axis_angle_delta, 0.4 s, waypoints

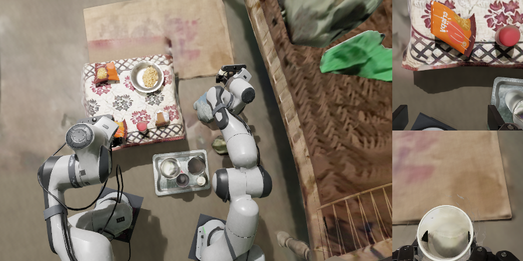R 850 -68 191, 53 25 -81, 41 -91 -1, 50. L 287 345 401, -1 0 -100, 48 -88 0, 88. Camera 289 115 1386, 17 -10 -98, 28 -95 15

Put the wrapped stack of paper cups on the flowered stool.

right position: -11.4 12.7 7.0; rotation: -0.06 0.02 1.00 16.3; gripper: 1.1
left position: 0.0 0.0 0.0; rotation: 0.06 0.94 0.32 0.1
